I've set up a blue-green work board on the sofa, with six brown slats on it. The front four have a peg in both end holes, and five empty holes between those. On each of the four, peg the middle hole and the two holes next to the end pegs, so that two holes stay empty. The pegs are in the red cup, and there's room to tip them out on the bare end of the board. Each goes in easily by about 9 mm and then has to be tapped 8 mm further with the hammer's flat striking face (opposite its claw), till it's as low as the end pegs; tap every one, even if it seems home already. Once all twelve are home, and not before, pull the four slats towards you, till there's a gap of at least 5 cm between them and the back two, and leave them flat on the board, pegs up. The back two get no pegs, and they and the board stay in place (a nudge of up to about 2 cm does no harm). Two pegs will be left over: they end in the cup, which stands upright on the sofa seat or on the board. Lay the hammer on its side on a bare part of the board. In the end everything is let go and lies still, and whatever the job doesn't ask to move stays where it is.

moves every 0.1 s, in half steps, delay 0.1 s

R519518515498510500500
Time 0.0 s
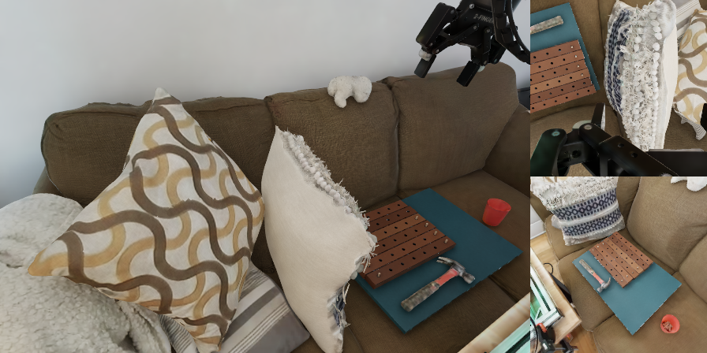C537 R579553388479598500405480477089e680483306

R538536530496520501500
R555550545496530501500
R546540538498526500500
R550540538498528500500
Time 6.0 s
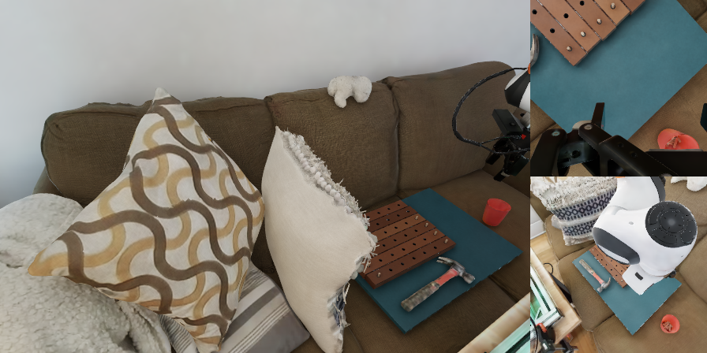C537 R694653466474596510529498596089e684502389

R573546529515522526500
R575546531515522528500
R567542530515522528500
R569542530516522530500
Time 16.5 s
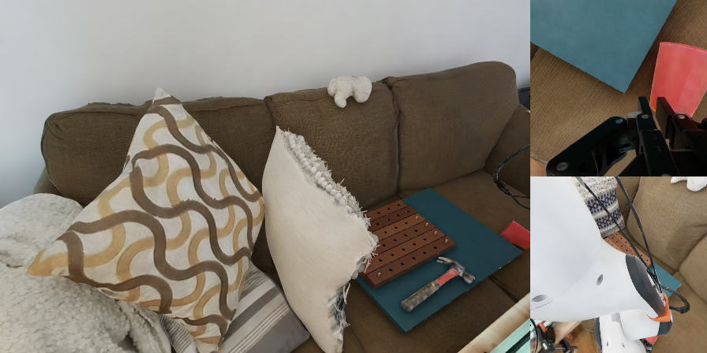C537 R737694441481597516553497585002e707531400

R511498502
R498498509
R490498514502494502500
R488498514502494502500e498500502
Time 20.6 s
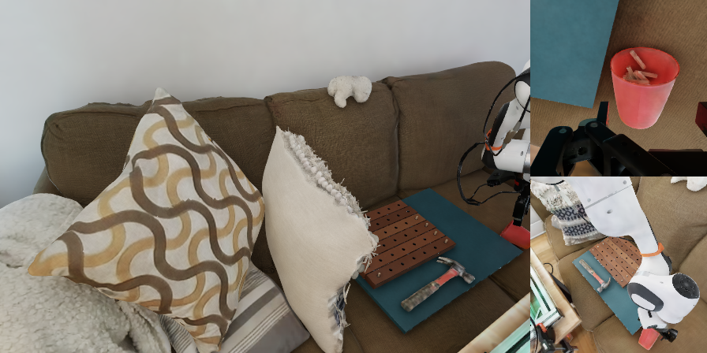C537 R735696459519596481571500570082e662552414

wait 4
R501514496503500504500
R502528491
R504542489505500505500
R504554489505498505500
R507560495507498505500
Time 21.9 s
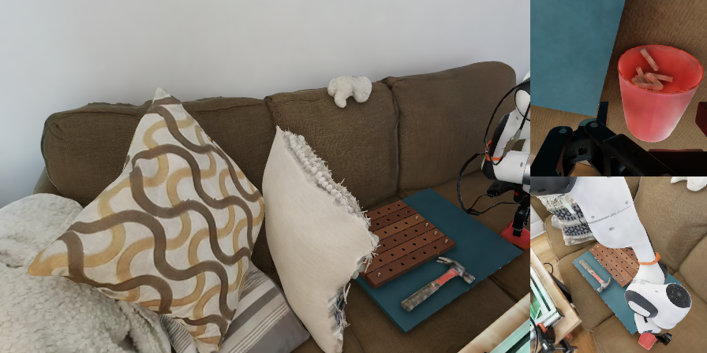C537 R737706455518596480572501570082e666558415

R504536511509498502500
R504534509509498502500
R504532509509498502500
R503532507509498502500
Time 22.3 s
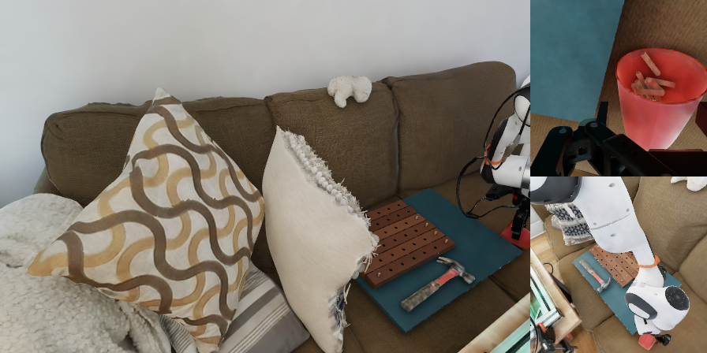C537 R737709454518596480571502570082e667561415

R504528509509498502500
R504526509509498502500
R502524510509500502500
R502520510509500504500
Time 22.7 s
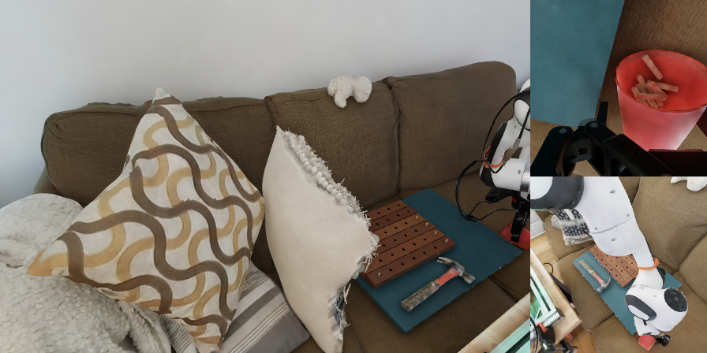C537 R738711454518596480571502570082e667563415

R502518510509500504500
R502516510509500502500
R500514510509498502500
R498514511509498502500
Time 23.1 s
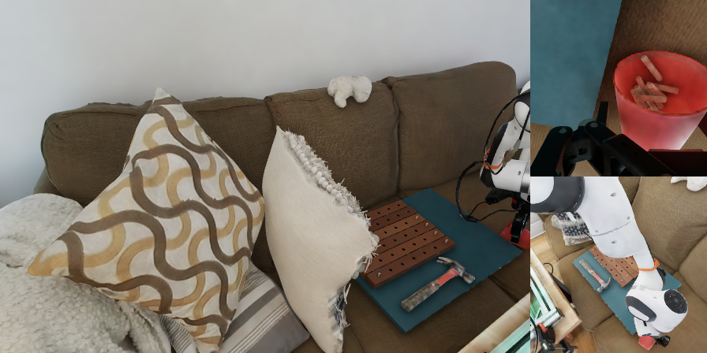C537 R738712454517596480571502570082e668564415

R498512509509498502500
R499512508509498502500
R501510506507498503500
R503506504
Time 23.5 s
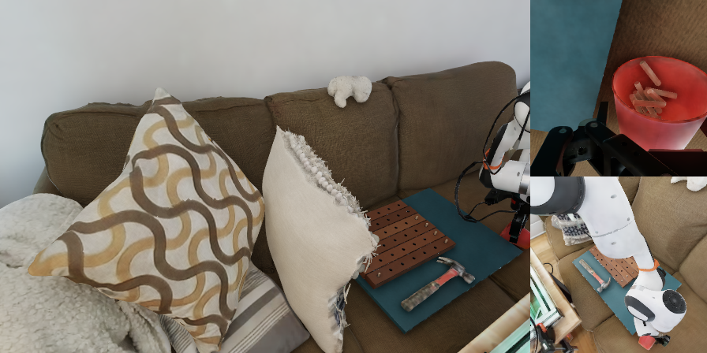C537 R738713455517597483571500570082e669564415

hold
hold
hold
hold
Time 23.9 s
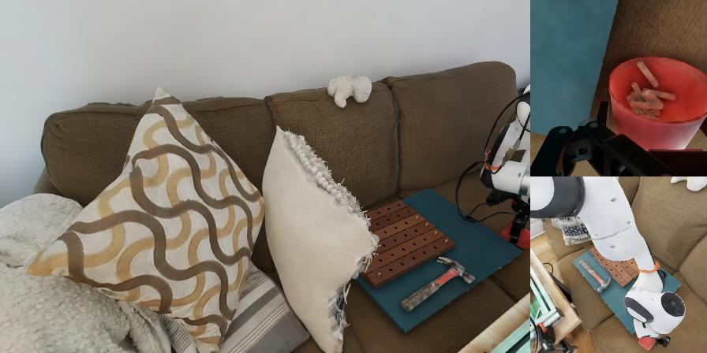C537 R738713456516597484571500571082e670564415

hold
hold
R500498498500500500460
R500498498500502500460
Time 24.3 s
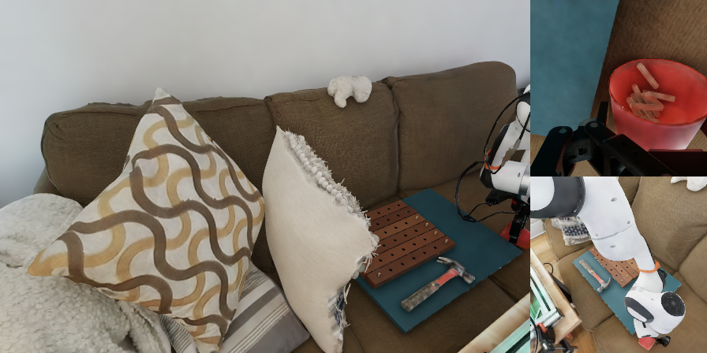C537 R738713456516597484571500571078e670564415

R500498498500502500460
R500498498500500500460
R500498498500500500460
R500498498500500500460
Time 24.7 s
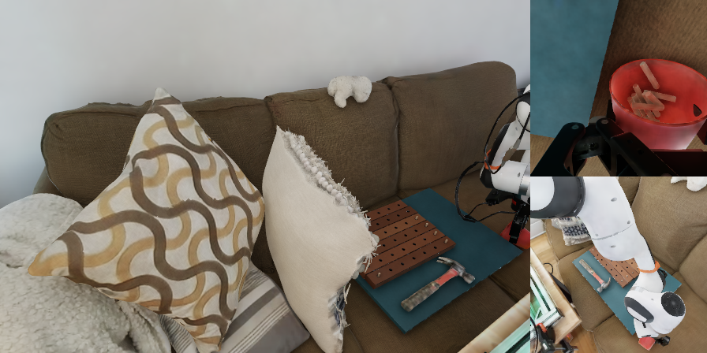C537 R738713456516597484571500571069e670564415

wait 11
R498472498503498504490
R498446498508496509490
R493426495510492512490
R491412494511492516490
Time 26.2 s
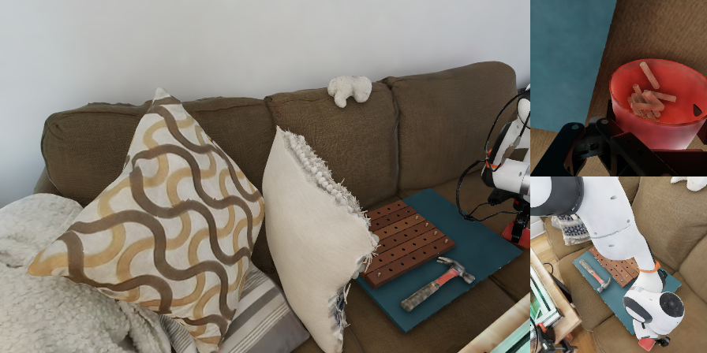C537 R739710455516598487569498573069e671560415

R486416480508486513490
R482426467506480509490
R476446446500470500490
R471462430495462495490
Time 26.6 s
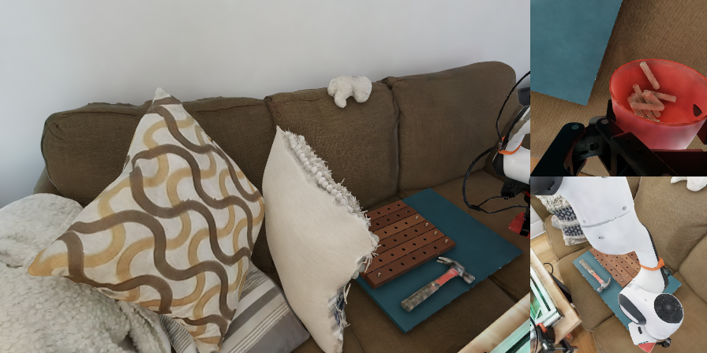C537 R738699451514599492559498581069e673548414

R471474418492458489490
R472478414489456484490
R473478420488456482490
R470476428486456480490
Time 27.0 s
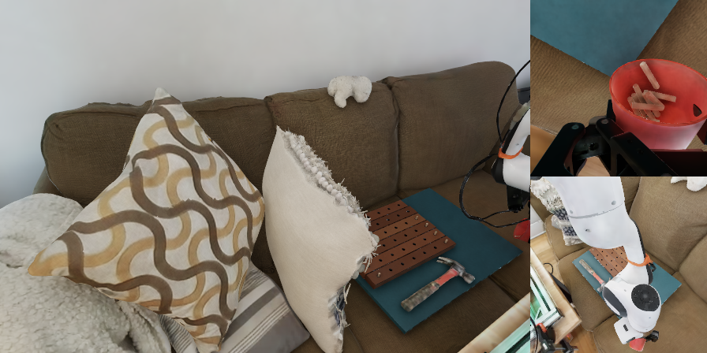C537 R735698441522597492543498590069e669543413

R456474470485464474490
R445474508486472466490
R440472548487482462490
R442478570488490457490
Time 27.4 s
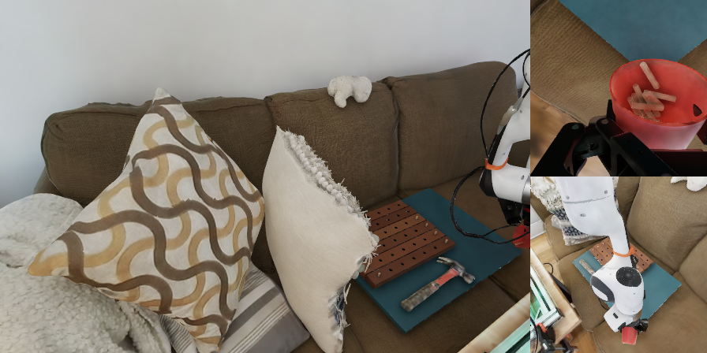C537 R725695438536593490527500596069e649546410

R450486579488496456490
R461490587490498455490
R471492593492500455490
R476494598492500455490
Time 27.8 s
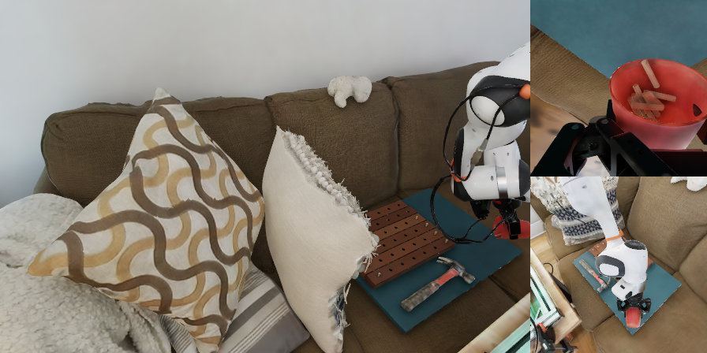C537 R714693446549586485526502597069e627554402

R494496578495500464490
R489494581495500462490
R483490583495500460490e484578479
R467486594494500456490e493576485
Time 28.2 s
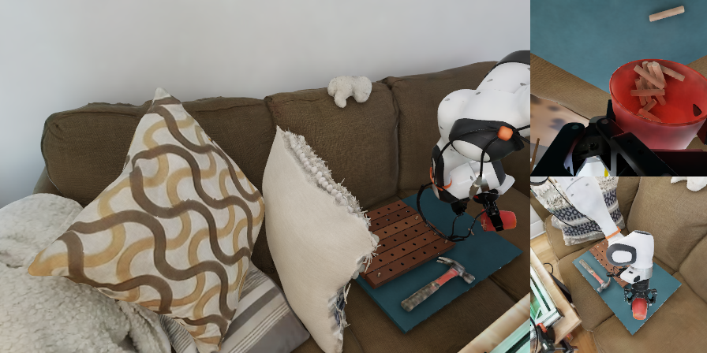C537 R709693454561577482526502597069e617565396

R454484602494500456490
R452482601494500456490
R457482596496498458490
R469486583497496462490e533558512
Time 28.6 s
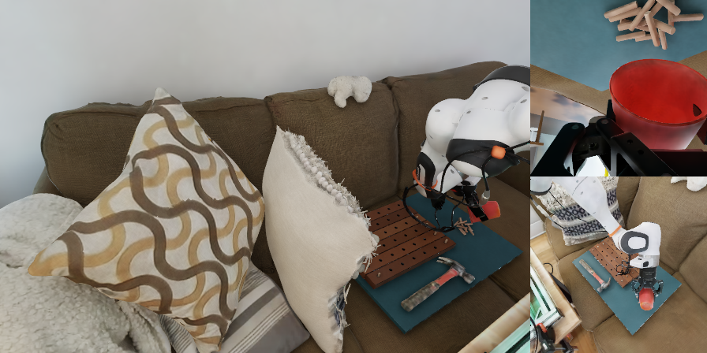C537 R701691465571567478527503596069e617572395

R466468582496496454490e542554519
R461446585495498450490
R469454573499500462490
R482468558503498473490
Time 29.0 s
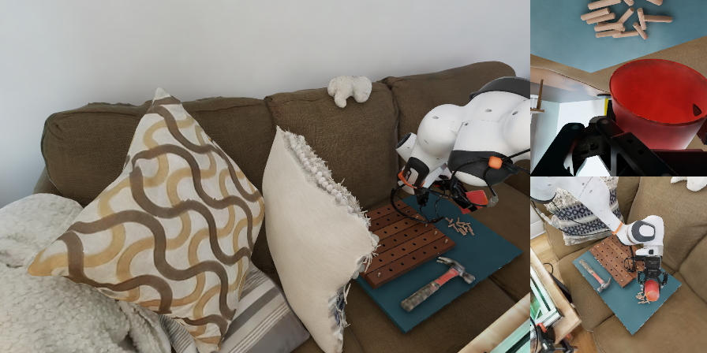C537 R694686474582552475527504596069e621577396

R497484539504498479490
R507490527505498483490
R506492523505498483490
R504488522505496485490
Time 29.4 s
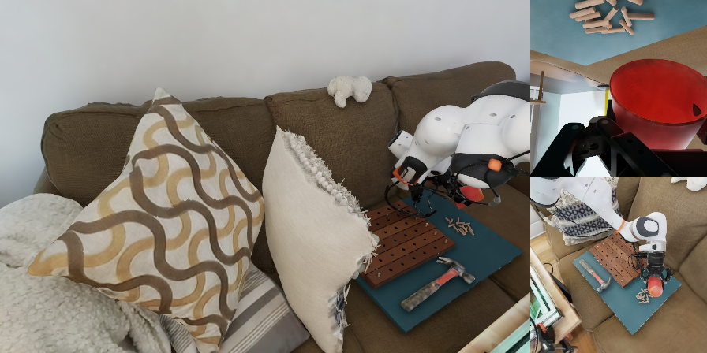C537 R695685475583550475527503596069e623580397

R496490523504496489490
R490494520503496493490
R488496514
R492498510
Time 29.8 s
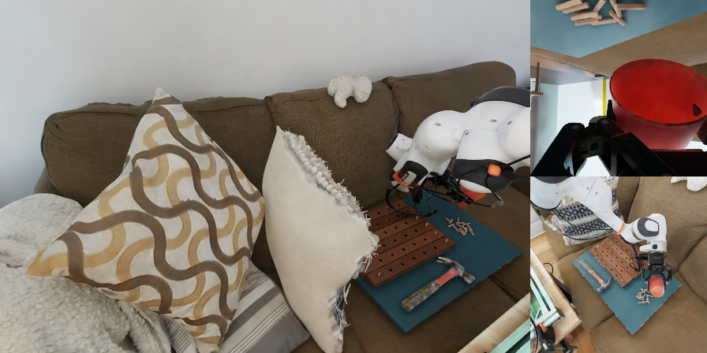C537 R695684477586545477526500597069e624582397

R496500503
hold
hold
hold
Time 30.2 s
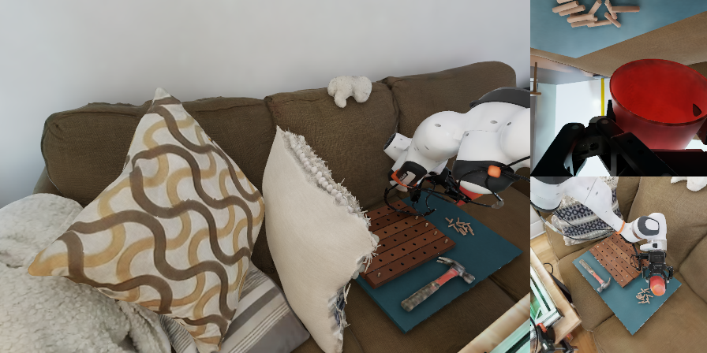C537 R694684478586545477526499597069e624582397

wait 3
R513504494505504517490
R526506489510506533490
R537508483515510548490
R540506474515512558490e515368538
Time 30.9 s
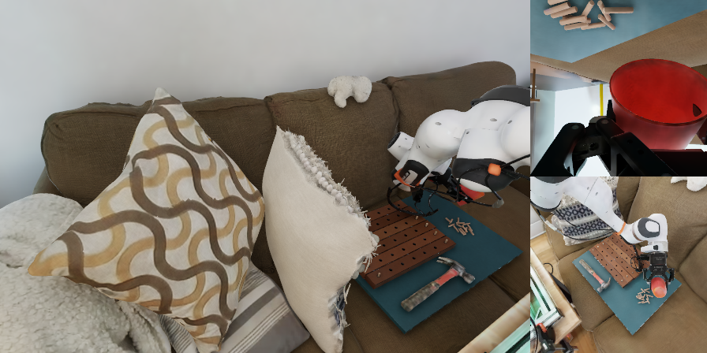C537 R699686479583552480526497597069e625578399

R533504467516514562490e532352543
R524504463514514566490
R517500462515514568490
R513498461517514568490
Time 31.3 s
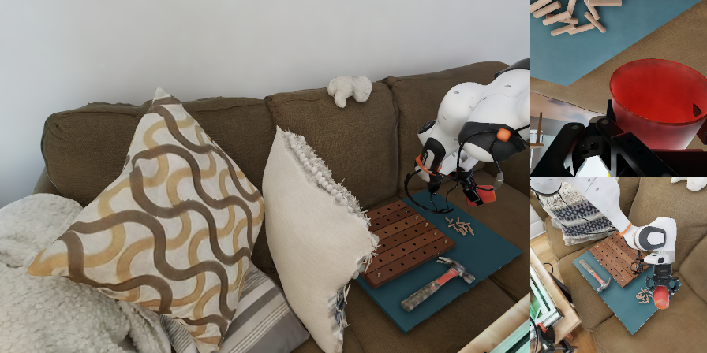C537 R708688478565573481532497595069e632565405

R511498461518512566490
R510496464520512563490
R510494464522510563490
R510492468524510561490
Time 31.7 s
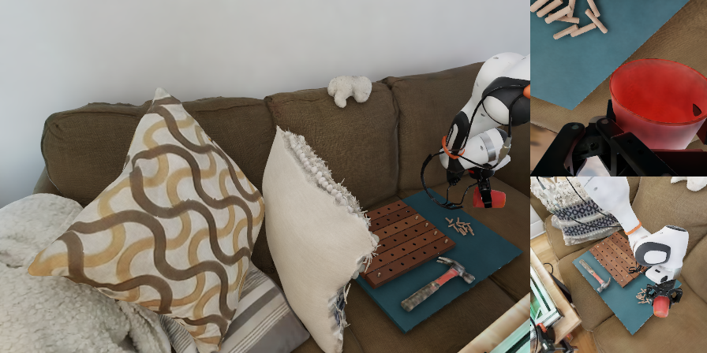C537 R715690475537592486539499592069e649550411

R512488467527510558490
R515486469527512558490
R515484469529512556490
R515482471528510554490
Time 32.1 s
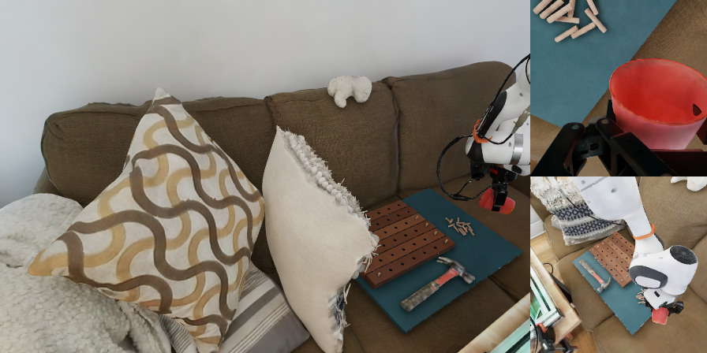C537 R720691472509600496546499589069e673540411

R517482470530510551490
R517486470530510549490
R515490471530510549490
R513494473529512547490
